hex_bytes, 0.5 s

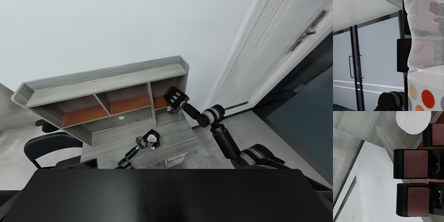R 63 604 514, -58 80 15, 25 -1 97, 11, tips -23 93 158, -24 130 158, -39 116 104, -36 135 80. L -58 777 291, 58 -81 3, -76 -56 -33, 0, tips -19 -101 153, -24 -94 117, -32 -109 91, -30 -130 68. Base. Camera 1265, 0 79 61, 100 1 0

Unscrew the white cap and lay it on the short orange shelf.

8598B68717E380B847EA18008008008008008008008008008008008007FF7FC8097FD7F87FFFFF800800800800800800800800800800800800800800800
